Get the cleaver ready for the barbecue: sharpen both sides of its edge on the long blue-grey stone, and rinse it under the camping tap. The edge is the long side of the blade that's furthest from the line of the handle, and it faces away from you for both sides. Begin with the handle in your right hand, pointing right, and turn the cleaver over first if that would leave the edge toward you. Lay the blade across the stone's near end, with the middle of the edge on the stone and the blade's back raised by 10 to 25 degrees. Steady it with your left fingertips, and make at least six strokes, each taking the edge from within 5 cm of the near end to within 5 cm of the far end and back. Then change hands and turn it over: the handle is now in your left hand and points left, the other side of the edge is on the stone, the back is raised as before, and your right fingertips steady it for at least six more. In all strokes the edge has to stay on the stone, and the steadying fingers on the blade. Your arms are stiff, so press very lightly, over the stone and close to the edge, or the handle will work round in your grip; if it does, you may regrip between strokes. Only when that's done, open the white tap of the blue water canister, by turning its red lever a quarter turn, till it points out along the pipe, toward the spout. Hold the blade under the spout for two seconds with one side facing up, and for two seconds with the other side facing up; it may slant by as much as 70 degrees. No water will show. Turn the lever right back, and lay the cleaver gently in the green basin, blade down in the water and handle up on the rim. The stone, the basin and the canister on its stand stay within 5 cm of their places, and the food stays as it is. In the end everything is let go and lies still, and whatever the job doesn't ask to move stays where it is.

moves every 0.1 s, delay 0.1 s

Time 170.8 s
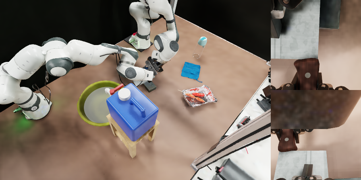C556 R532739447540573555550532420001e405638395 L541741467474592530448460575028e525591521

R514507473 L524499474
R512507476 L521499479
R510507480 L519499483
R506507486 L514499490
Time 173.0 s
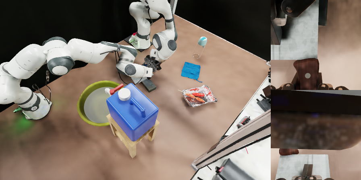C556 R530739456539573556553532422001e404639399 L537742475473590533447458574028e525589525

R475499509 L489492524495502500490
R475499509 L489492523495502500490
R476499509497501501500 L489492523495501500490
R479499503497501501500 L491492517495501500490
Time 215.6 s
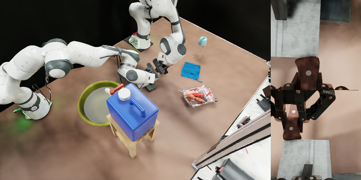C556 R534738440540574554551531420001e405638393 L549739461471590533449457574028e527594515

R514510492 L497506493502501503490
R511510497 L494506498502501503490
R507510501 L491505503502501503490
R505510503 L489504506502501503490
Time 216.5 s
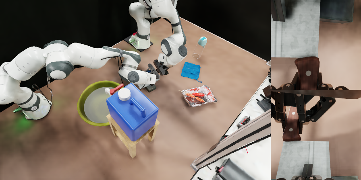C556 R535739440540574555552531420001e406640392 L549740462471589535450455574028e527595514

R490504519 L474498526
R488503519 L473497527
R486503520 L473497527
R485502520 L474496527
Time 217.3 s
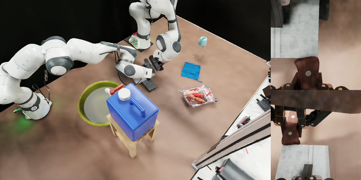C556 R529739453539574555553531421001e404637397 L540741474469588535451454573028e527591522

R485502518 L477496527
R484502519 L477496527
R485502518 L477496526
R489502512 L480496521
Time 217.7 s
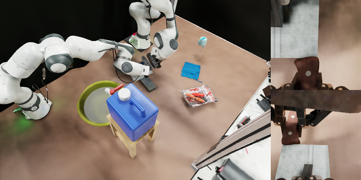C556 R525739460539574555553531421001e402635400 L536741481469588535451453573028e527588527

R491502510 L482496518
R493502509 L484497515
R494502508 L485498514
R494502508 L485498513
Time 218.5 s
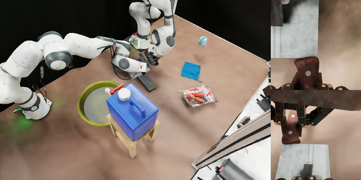C556 R520739466539574555553530421001e401634402 L532741487469588535451454574028e528587533

R497502505 L488499508
R499502503 L489498506
R500502501 L490498505
L491498504
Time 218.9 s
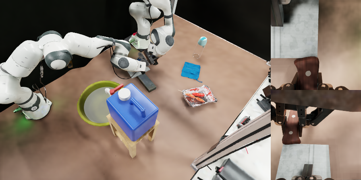C556 R520739467539574555553530421001e400634403 L531741489469588535451454574028e528586534

L491498504
L492498504
L494499503
L498499501
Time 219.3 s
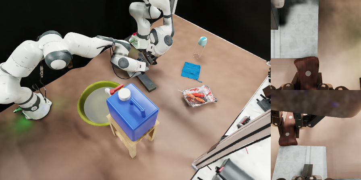C556 R519740468539574555553531421001e400634403 L529741490469588535451454574028e528586535

R502500500
R502499500 L503500500
R502499501 L503500499
R502499501 L502501500
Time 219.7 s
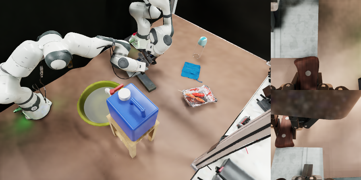C556 R519740467539574554551531420001e400634403 L528740490469588535452454574028e528586536

L502501500
hold
hold
hold
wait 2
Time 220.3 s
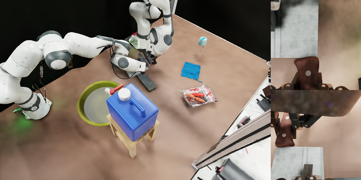C556 R519740467539574554551531420001e400634403 L529740490469589535451454574028e528586536

R503501500 L502501499
R504502500 L502501498
R505503499 L503501495
R506505498 L505501492
R507505495 L507501489
R509505492 L509501486
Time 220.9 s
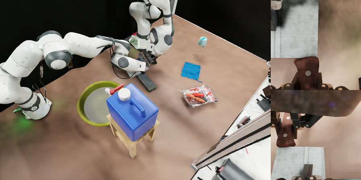C556 R520739468539574554551531420001e400634403 L529740489469589534451454574028e528586536

R511505488 L511501482
R512506485 L512501479
R513506482 L514501477
R514506481 L514501476
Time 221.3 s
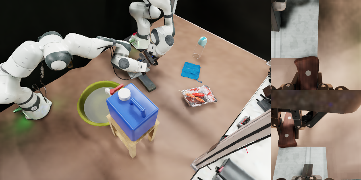C556 R522739465541574553551530419001e401634402 L532740486470589533450456575028e528586534

R514507478 L514501475503500502490
R515507477 L515501474503500502490
R516507476 L515502472503500502490
R517507475 L515503471502500503490
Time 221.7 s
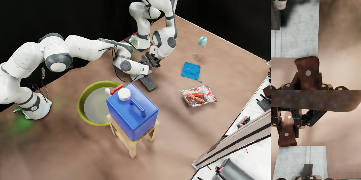C556 R525739458541574553550530419001e402635400 L536740480472590534450456575028e527588529

R517507475 L515503471502499503490
R517507475 L514503471502499503490
R517507476 L514503471502500503490
R517507476 L514503470502500504490
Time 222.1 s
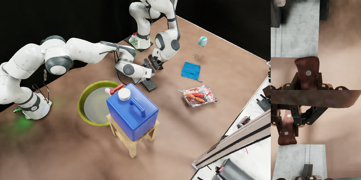C556 R530739451541574553550530419001e404637397 L541740472472590534450457575028e527590523

R517507476 L513503470502500504490
R517507476 L513504470502500504490
R517508478 L512504471502500504490
R516508479 L511504472502500504490
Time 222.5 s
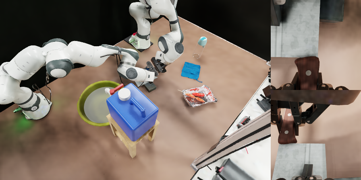C556 R534739443541574553550530419001e405639394 L546739465472590534450457575028e526593518

R513508483 L507505478502500504490
R510508487 L503505482502499504490
R506508493 L498505490502499504490
R503508497 L495505495502499504490
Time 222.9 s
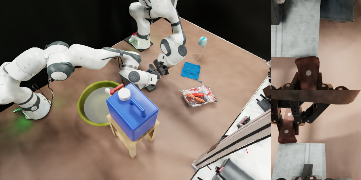C556 R538739438541574553550530419001e406641392 L550739460473590534450456575028e526595513

R499508501 L491504500502499504490
R497508503 L489503503502499504490
R494507507 L486503508502499504490
R492507510 L483503513502499504490
R489505515 L480502518501499504490
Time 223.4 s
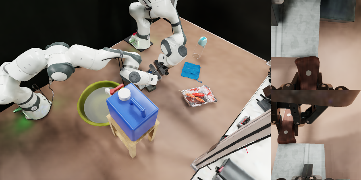C556 R538739438541574553551530419001e407642392 L550740461472590535450456575028e526595513

R486504518 L478501521501499504490
R484503519 L476499523500499503490
R482502519 L474497523
R480501519 L474496523
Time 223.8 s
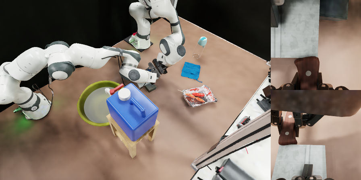C556 R536740444540574554552530420001e406642394 L547741466471589536450454574028e526594515

R478500519 L474495524
R477500519 L475495524
R477500519 L476495524
R476500518 L477495524
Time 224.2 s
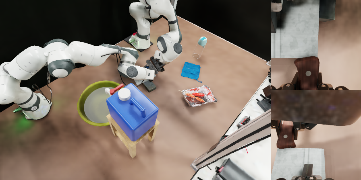C556 R533740450540574554552530420001e405640396 L542741472470588536450453573028e526592520

R476500518 L478495524
R476500517 L478495524
R476500517 L478495524
R476500517 L478495524
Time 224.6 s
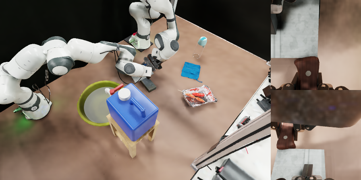C556 R529740457540574554552530420001e404639399 L538741478470588536451453573028e527589525

R476500516 L479495523
R480500510 L483495517
R482500508 L484495514
R483500506 L486496512
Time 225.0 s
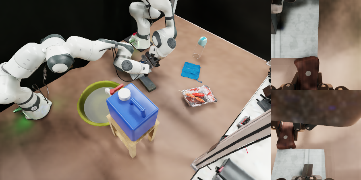C556 R525740463540574554552530420001e402637401 L534741484470588536451453573028e527588530

R484500506 L487496510
R485500505 L488497509
R486499505 L488497508
R486500505 L488497508
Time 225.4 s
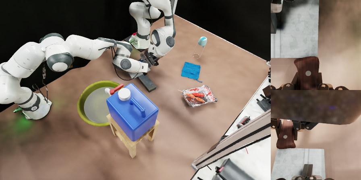C556 R523740466540574554552530420001e402636402 L532741487469588535451453573028e528587532

R487500506 L489498508
R487500505 L489498507
R488500502 L490497504
R489500500 L492497502
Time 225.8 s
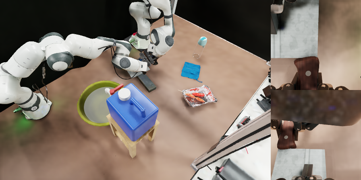C556 R522740468540574554553530420001e401636403 L531741489469588535451453573028e528586534

R490500498 L493497501
R491500497 L493497500
R491500497 L493497500
R492500497 L494497500
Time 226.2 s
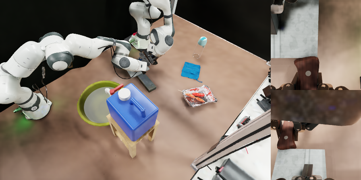C556 R522740468540574554552531420001e401636403 L530741490469588535451453573028e528586535

R494500497 L496497500
R496500498 L498498500
R498500498
hold
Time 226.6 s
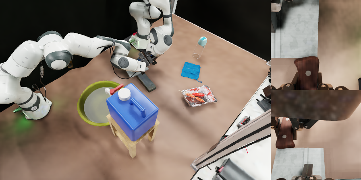C556 R519740468539574554551532420001e400634403 L529741490469588535451454574028e528586536

hold
R502500500
R502500500
R502500500
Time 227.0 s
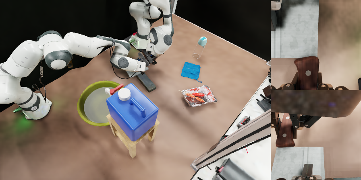C556 R519740468539574554551531420001e400634403 L529740490469589535451454574028e528586536

R502500500
R502500500
R502500500
R502500500
R503501500 L502500499
R504502500 L503500498
R505503499 L505500495
R507504498 L506500492
R508504496 L508500489
R509504494 L509501486
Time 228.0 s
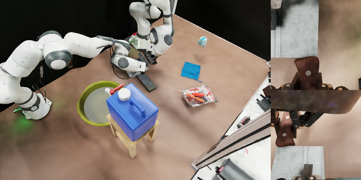C556 R520740467540574554551531420001e400634403 L529740489469589534450454574028e528586536

R511504491 L511501483
R512505489 L512502480
R513505487 L514503478
R514506485 L514504477503502501490
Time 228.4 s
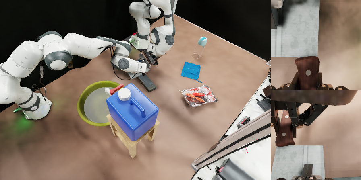C556 R522739463541574553550530419001e401634402 L532739486470589533449456574028e528586535

R516506483 L515504475503502501490
R517507482 L516505473503501501490
R519507481 L516506472502501502490
R519507481 L516506471502501502490
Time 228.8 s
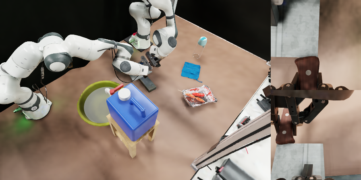C556 R525739457541574553550531419001e402634399 L536739480471590534450456574028e528587530

R520507481 L516506471502501502490
R520507480 L515506471502501502490
R520507480 L514507470502501502490
R520508480 L514507470502501502490
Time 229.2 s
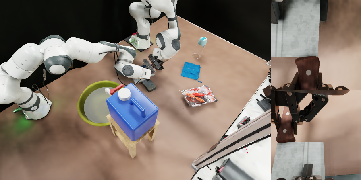C556 R529739450541574553550531419001e403636396 L541739473471590533450456574028e527590524

R520508480 L514507470502501503490
R520508480 L514508470503501503490
R520508482 L513508471502501503490
R519508483 L512508472502501502490
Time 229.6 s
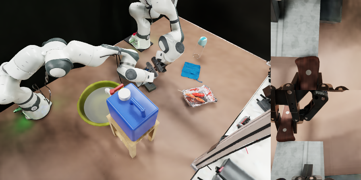C556 R534739442541574554550531419001e405638394 L546738465471590534450456574028e527592518

R516508487 L507509477502501502490
R513508490 L503509482502501502490
R509509496 L499509489502501503490
R506509500 L495508494502500503490
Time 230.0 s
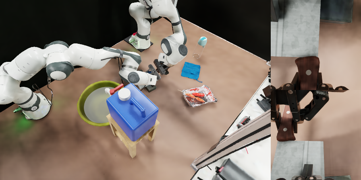C556 R537739437541574554550531419001e406640392 L550739460471590534450456574028e527595514

R502508505 L492508500502500503490
R499508507 L490507503
R497508511 L487507508
R494507514 L484506513
R491506519 L481506518
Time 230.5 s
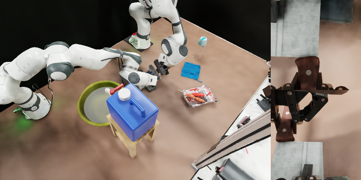C556 R538739437541573554551531420001e406641392 L550739461471589534450455574028e527595514

R489504521 L479504520
R487503522 L477503522
R485502522 L476502523
R483502523 L475501523
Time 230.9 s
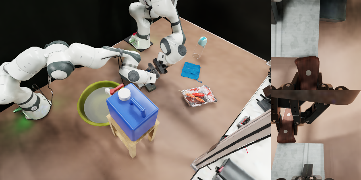C556 R536740443540573555552531421001e406641393 L547740466469588536450453573028e527594516

R481501523 L475500524
R480501523 L476499524
R479500523 L477499524
R479500523 L478498524
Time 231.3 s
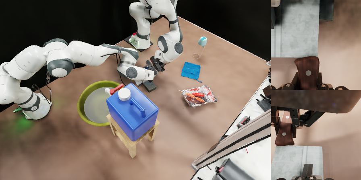C556 R532740449540574555553530421001e405639396 L542740472468588536450452573028e527592520

R479500522 L478498524
R478500522 L478498523
R478500522 L478499523
R478500521 L479499523
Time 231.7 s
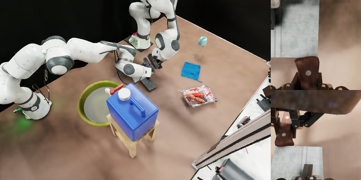C556 R528740456540574555552530421001e403637398 L538740479468588536450452573028e527589525

R479500521 L480499523
R483500515 L483498517
R485500514 L485499515
R487500512 L486499512
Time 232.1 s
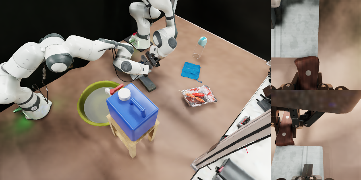C556 R524740461540574555552530421001e402636401 L534740484468588536450452573028e528587530

R488500511 L487500511
R488500510 L488501509
R489500510 L488501508
R489500511 L489501508
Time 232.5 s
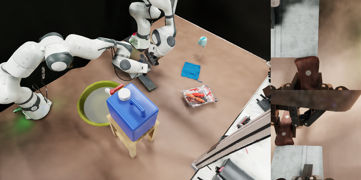C556 R523740464540574555553530421001e401635402 L532740487468588536450453573028e528587533

R489500511 L489501508
R490500511 L489501507
R491500508 L490501505
R492500506 L492501502
